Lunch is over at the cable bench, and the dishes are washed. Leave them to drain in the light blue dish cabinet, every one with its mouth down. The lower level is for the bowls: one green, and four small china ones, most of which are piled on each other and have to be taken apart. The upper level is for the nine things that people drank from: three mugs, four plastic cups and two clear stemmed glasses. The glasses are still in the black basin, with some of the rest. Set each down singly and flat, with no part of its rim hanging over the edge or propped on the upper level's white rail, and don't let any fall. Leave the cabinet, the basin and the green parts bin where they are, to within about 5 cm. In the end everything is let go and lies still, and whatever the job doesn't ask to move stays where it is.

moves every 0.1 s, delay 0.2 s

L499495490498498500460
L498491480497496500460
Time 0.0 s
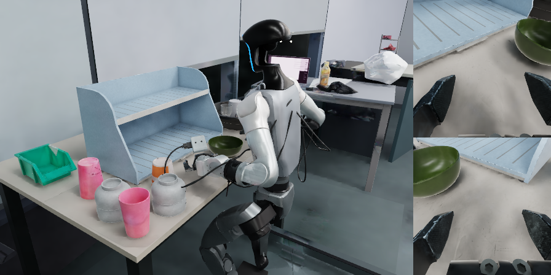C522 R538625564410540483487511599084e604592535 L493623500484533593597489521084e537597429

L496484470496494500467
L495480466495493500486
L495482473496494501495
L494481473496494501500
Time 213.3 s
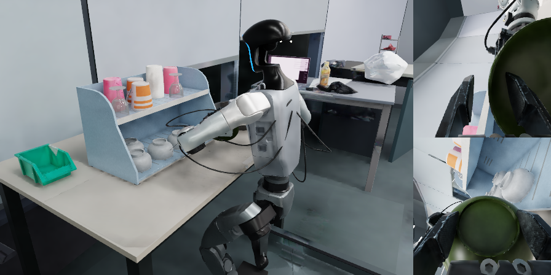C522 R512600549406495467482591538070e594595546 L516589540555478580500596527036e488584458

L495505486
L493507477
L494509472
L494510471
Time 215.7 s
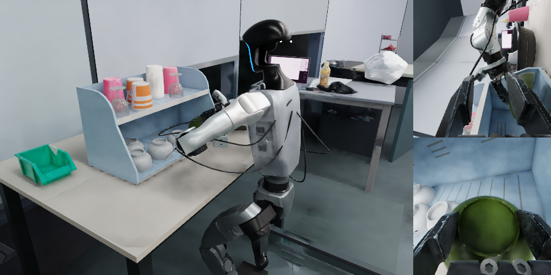C522 R493604567412539529541530586070e577598553 L512593526555478581499596527036e489581448

R488512510510506493490
R489509509509505494490
R488506508509504495490
R490504507508503496490
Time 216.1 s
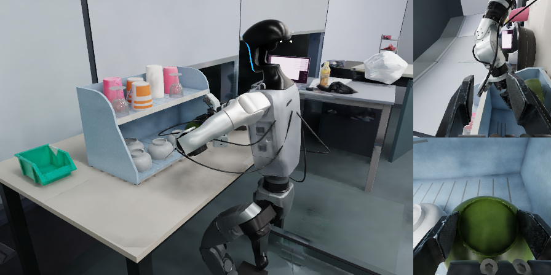C522 R488609571420543542551513585070e568598554 L512593526555478581500596527036e489581448

R492504506507503497490
R494504504505502498490
R494504503504502499490
R494503502504501500490
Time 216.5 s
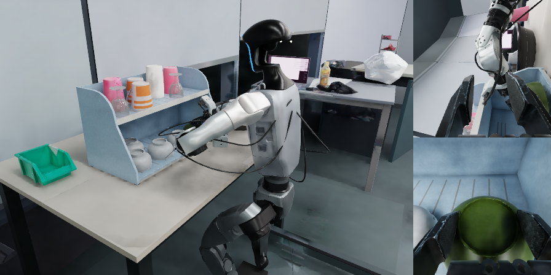C522 R485612573424544547554505584070e565598553 L512593526555478581500596527036e489581448

R495503501504501500490
R497502501503500500490
R498501499
R498501499
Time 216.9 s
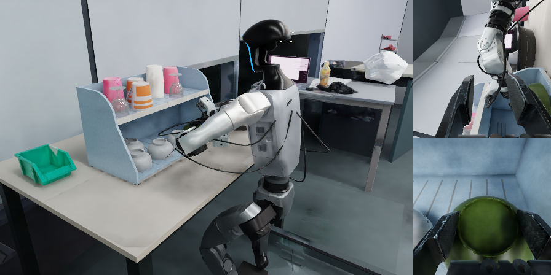C522 R484613575424543549556504583070e564599553 L512593526555478581500596527036e489581448

R499501499
R499501498
R499501498
hold
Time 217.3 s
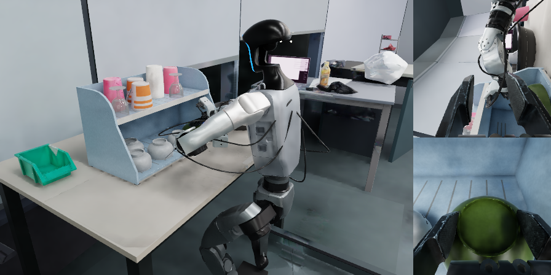C522 R484613575424542550556503583070e563599553 L512593526555478581500596527036e489581448

hold
hold
hold
R500500499500500499514
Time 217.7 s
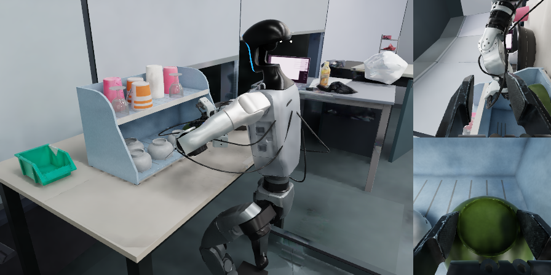C522 R484613575424542550556502583070e563599553 L512593526555478581500596527036e489581448

R500500500500500499514
R499499501500500501511
R499497502
R499496502
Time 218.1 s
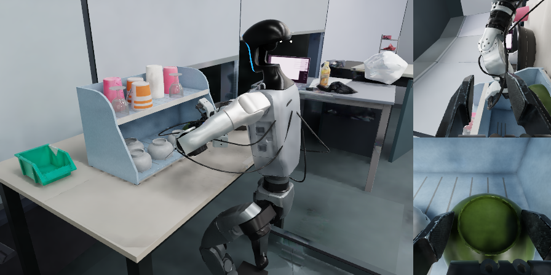C522 R484614574425544549555501583082e563599553 L512593526555478581500596527036e489581448

R500498501
R500498501
R500492501
R500487501
R507484496
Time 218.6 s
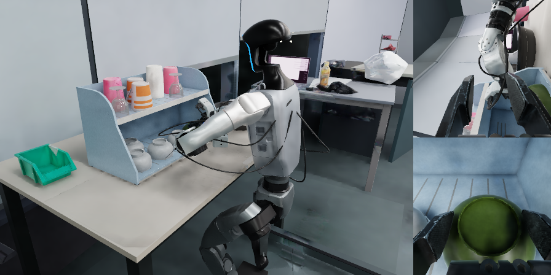C522 R484614574424543549555502583083e563599553 L512593526555478581499596527036e489581448

R514485491
R524484485501501501500
R530483482501503501500
R521487487
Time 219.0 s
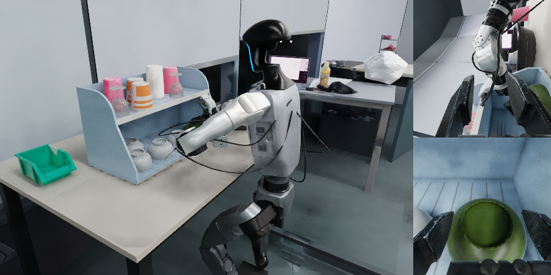C522 R488608572425542551556501583083e565599553 L512593526555478581499596527036e489581448

R522491492504506505500
R528497495507512507500
R536494502509516510500
R536489508510516511500
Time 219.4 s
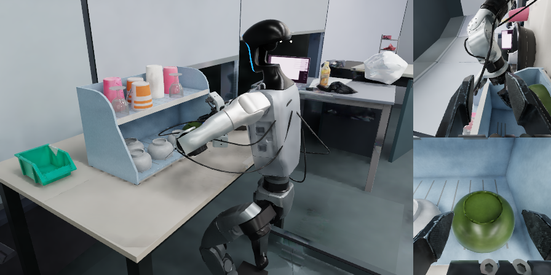C522 R498606569428538558563501578083e572601549 L512593526555478581499596527036e489581448

R525490508507511508500
R522489513506509506500
R525490519505509505500
R532491525505510505500
